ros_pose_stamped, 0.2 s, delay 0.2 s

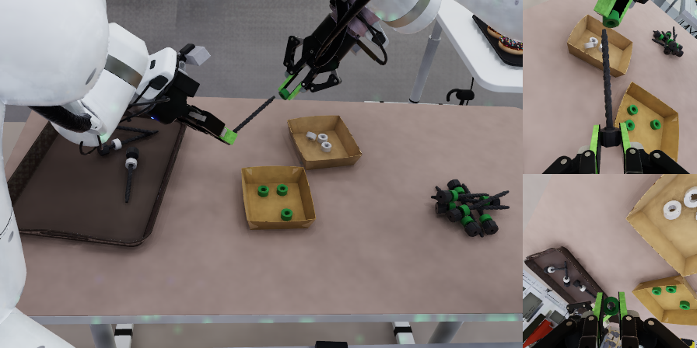R 601 41 150, -10 56 -82, -60 -69 -40, 21. L 515 168 97, 7 -79 -61, -78 -42 46, 25. Camera -256 197 709, 73 -10 -67, -7 -99 8
right_pose: {position: {x: 0.6005, y: 0.0412, z: 0.1496}, orientation: {x: -0.909, y: 0.292, z: 0.138, w: 0.265}}
right_gripper: {position: 0.0211}
left_pose: {position: {x: 0.5148, y: 0.1683, z: 0.0974}, orientation: {x: 0.814, y: -0.375, z: 0.219, w: 0.385}}
left_gripper: {position: 0.0254}

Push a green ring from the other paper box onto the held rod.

right_pose: {position: {x: 0.6091, y: 0.0469, z: 0.1482}, orientation: {x: -0.900, y: 0.286, z: 0.162, w: 0.285}}
right_gripper: {position: 0.0000}
left_pose: {position: {x: 0.5147, y: 0.1683, z: 0.0975}, orientation: {x: 0.814, y: -0.375, z: 0.219, w: 0.385}}
left_gripper: {position: 0.0001}
